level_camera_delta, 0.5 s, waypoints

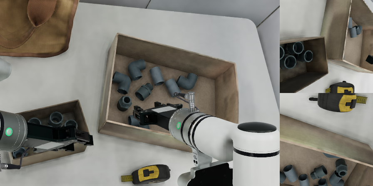R 236 706 281, -15 86 48, -95 0 -30, 40. L 91 679 192, 75 65 13, 64 -76 9, 38. Camera 855, 27 88 39, 96 -29 0

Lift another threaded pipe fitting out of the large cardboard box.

R500500500500500500499 L511487464504504463501
